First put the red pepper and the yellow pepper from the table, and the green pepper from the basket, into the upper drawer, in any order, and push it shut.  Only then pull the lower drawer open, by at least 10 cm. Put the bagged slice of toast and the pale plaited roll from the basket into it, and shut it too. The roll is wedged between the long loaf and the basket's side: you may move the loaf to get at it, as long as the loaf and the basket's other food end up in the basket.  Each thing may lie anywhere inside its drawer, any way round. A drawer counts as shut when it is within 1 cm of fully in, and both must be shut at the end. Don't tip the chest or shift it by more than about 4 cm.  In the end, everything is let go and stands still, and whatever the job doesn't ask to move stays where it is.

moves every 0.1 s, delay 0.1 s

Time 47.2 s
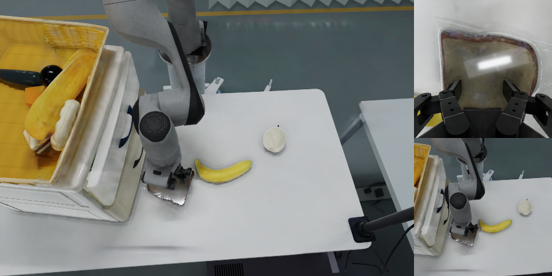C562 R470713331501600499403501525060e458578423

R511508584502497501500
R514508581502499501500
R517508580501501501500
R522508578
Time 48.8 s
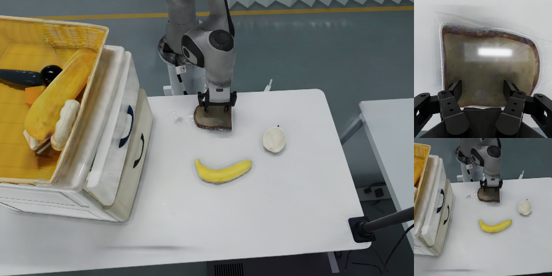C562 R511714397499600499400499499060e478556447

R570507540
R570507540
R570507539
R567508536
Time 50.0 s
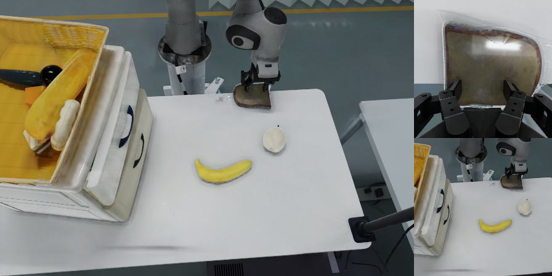C562 R548714420499600500400499496060e495557449

R515507497
R514507498
R511506499
R507505501
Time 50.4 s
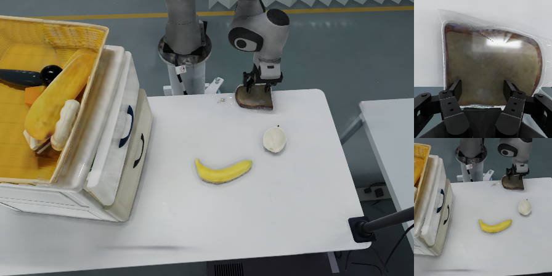C562 R550714419499600499400499496060e496558448

R504504502
R503504503
R503504503
R503490503501499499478
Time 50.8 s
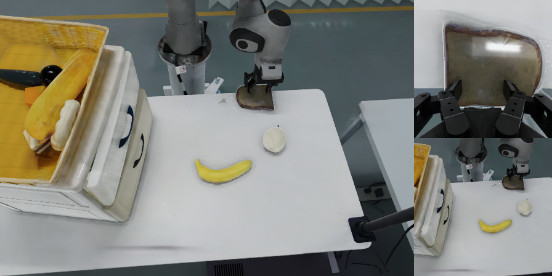C562 R551714418499600499400499496060e496559447

R503475503501499499478
R498459498501500500480
R489446493500499502495
R470445476498499509500
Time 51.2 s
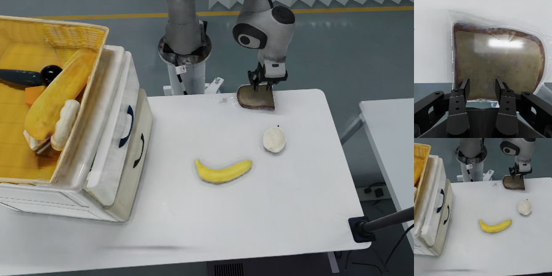C562 R555709419501600503400501497038e493557450

R453449462497499515500
R439462449497501521500
R435473443500502524500
R433484438502502528500
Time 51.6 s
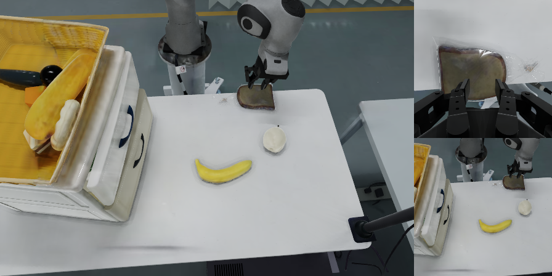C562 R543696409485599502401485498038e490552461

R434492436502504531500
R439499437503505533500
R444505438504506533500
R448508440503506533500
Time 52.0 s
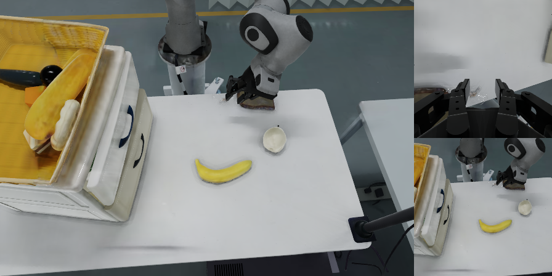C562 R519690389452588503412452502038e488555452

R449508440503505534500
R449506440502504533500
R448504439501503532500
R447503440500502528500
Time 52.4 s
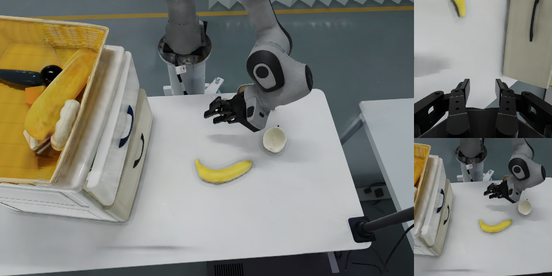C562 R500691371425565509435424504038e490568432

R445501441500502525500
R441501445500501517500
R438501449501501510500
R434501461503500504500
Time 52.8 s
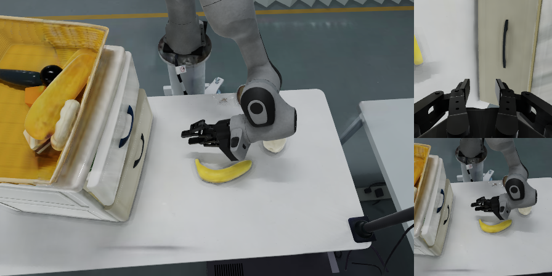C562 R480693354411545510456410508038e492580421

R431500471503499501500
R440501484503498498500
R451502494504498498500
R464501502504497497500
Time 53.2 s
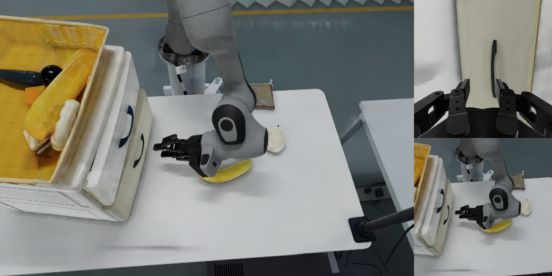C562 R459694345409541512460409509038e487584417

R472501506504496498500
R479499507504496498500
R482497507504496498500
R489494506503496497500
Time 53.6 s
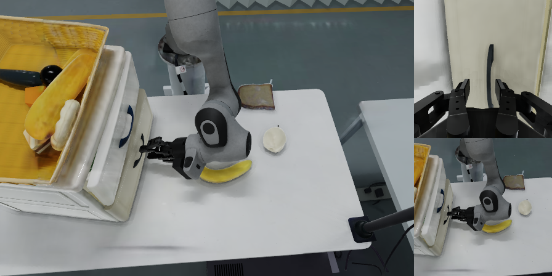C562 R449696345409540513461409509038e483584416

R494493505503496497500
R498492505503496497463
R499491505503496497463
R499491505503496497465
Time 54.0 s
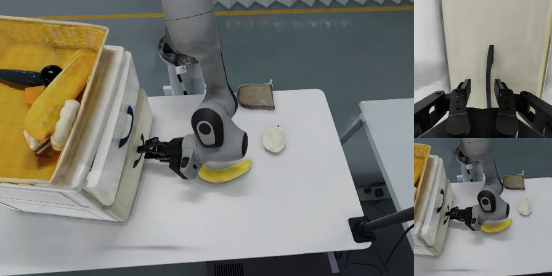C562 R447697345409540513461408508028e482584416

R500493505503496496479
R502499505502497496492
R502499505500499498492
R502498505500500499492
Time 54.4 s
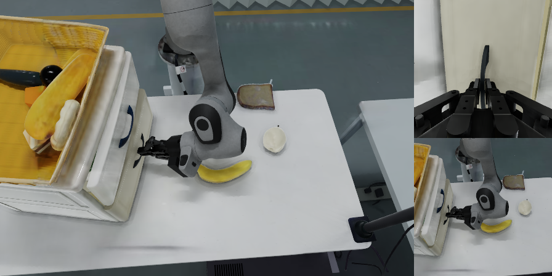C562 R446695345410542511458409505008e482582418

R502498505
R506492504
R511487504
R524487503
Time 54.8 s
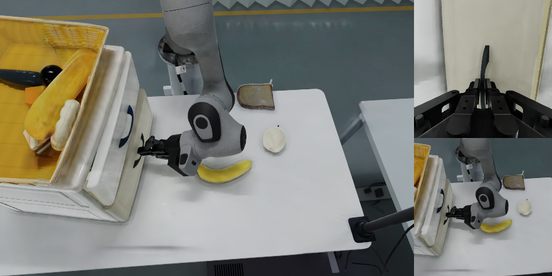C562 R446695345410543510457410505008e481581419

R537487501
R550487499
R559487498
R565487496500503502492
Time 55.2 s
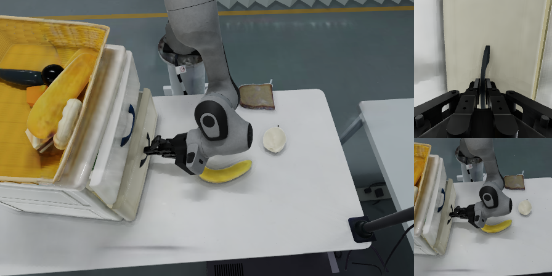C562 R453695346411544508456410504008e483581419

R565487494500504503492
R563487491499505504492
R561487490499506504492
R559488489499506504492
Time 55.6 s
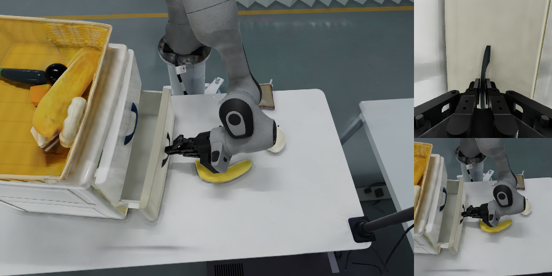C562 R470695345411545507455411502008e490583418

R559488490499506504492
R557488490499506503492
R556488491499506503492
R545494492499506503492
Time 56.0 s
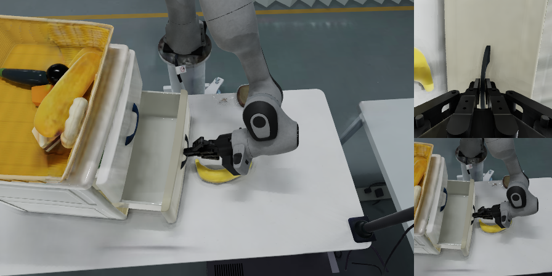C562 R484695344411544507456410502008e496588417

R534499493499506503492
R522499495500506503492
R515499496500506502492
R512499497500505501519
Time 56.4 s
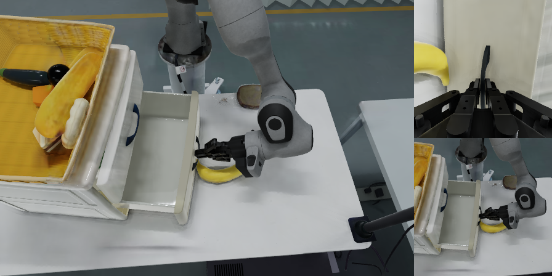C562 R492695342410543507457410503008e500592416

R512499497500505500519
R512499497500505500519
R510499497500504500509
R506500495500503500500
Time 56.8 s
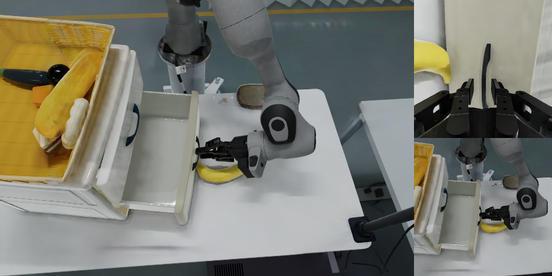C562 R494695343410542509458409504027e502593415

R501499494
R498498494
R497497495
R498496497
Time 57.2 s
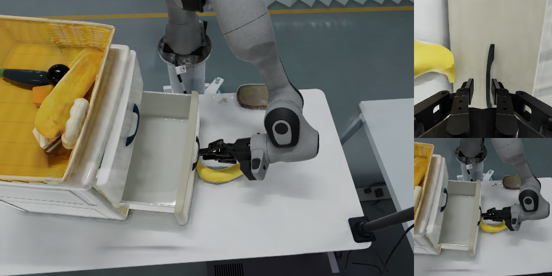C562 R495696342410542511458409505027e503596415

R499497500
R500499502
R500499502
R500499502
R500499502
R500499502
R500499502
R500499502
R500499502
R499499502
R499499501
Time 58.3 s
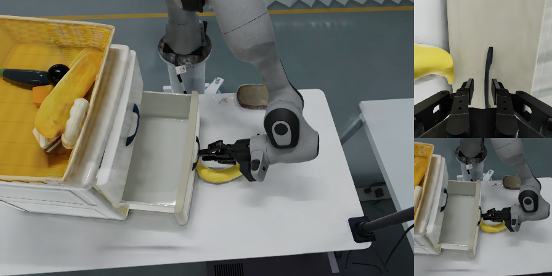C562 R495695341410542511458409505027e503596415

R499498501
R499498500
hold
hold
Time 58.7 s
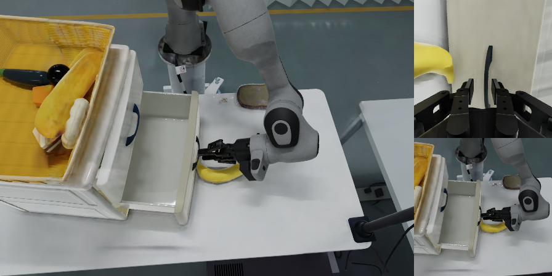C562 R495695342410542511458409504027e503596415

hold
hold
R499502499
R499502499
R499502499
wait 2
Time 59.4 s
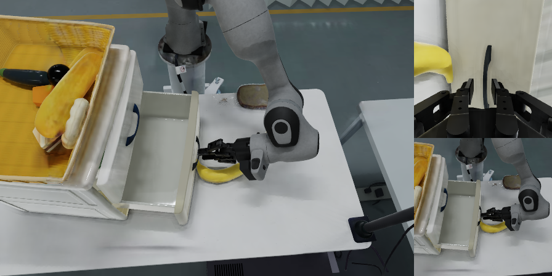C562 R495695342410542511458409504027e503595415

hold
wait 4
R515495505499500501522
R530489510499500501522
R543487530499492501520
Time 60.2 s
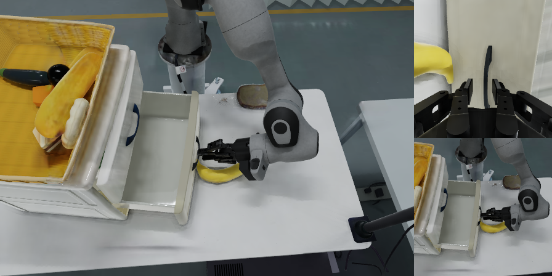C562 R495695342410543511457410504029e503595415

R551486549499484501508
R547489566499473501500
R538491575498464501500
R525492573498457501500
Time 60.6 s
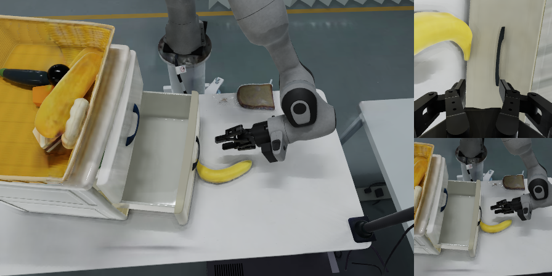C562 R509694351411545501455411499049e507590419

R515492569498455501500
R511493563498454501500
R511494558498454500500
R514494555497454500500
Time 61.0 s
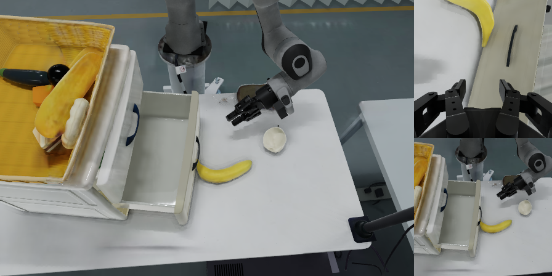C562 R520696373419546464459411480049e507573434

R518494553497455499500
R522494553498455499500
R525495553498455499500
R528495556498454499500
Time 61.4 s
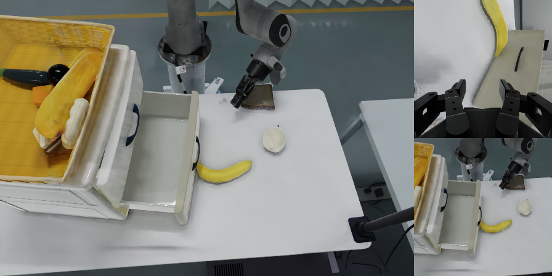C562 R525698393447548430473412461049e505561449

R530495559497454499500
R534496567497456498500
R537496572497457498500
R540499574497468497500
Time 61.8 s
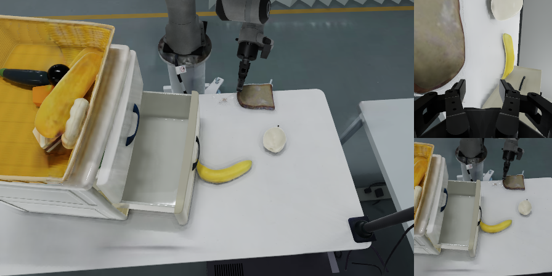C562 R531701414482549415493413451049e506557460

R542501574497478497500
R541507556496488497500
R536515542497495498500
R529529515
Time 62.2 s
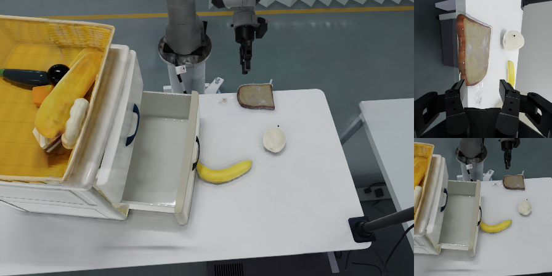C562 R539701434505548412503412452049e510557467

R523541494
R518543478500503500500
R517541470
R516535470
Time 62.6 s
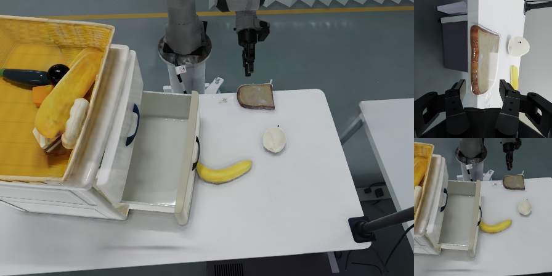C562 R543708434504547412504412453049e519563460

R517529472
R518520480
R517513487499500497500
R517509493499499497500
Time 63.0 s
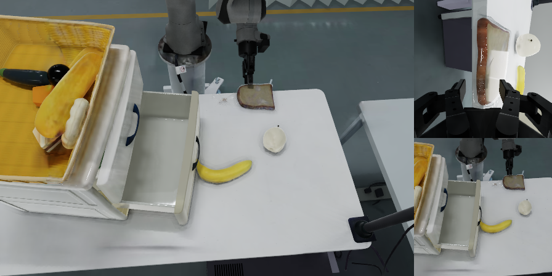C562 R542715427502548412504412452049e523569453

R517507495499498497500
R516506495499498497500
R515506495499499497500
R512506495
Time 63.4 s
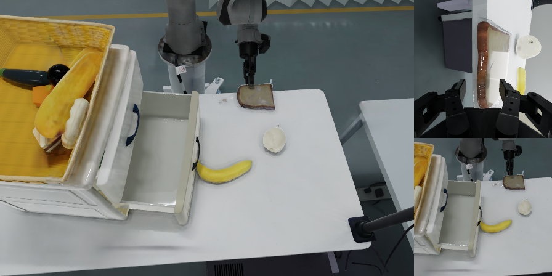C562 R544715426504548412503412452049e523570452

R508506497
R504505498
R501503499
hold
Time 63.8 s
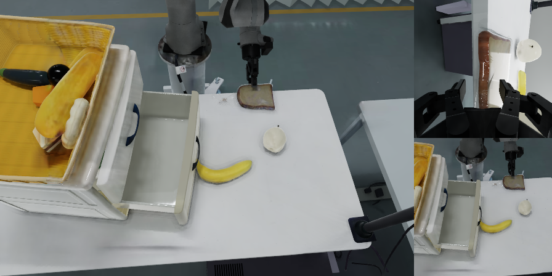C562 R547717425504548412502412453049e525572450

R499498500
R500497500
R500496500
R500496500
R500496500
R500496500
R500496500
R500496500
R500496500
R500496500
R499497500
